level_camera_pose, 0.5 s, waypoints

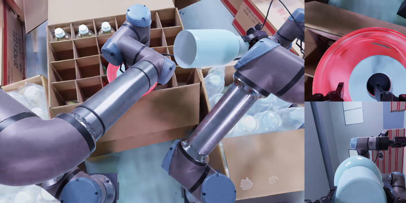R 316 647 472, -87 -38 -32, -36 93 -13, 80. L -49 802 469, -4 100 -1, -89 -4 -45, 57. Camera 1291, 1 93 36, 100 -1 0
R579662368413462468464593487080 L488700367496600499411496455057

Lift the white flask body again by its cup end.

R579662368413462468464593487053 L494666361525596511413528459057
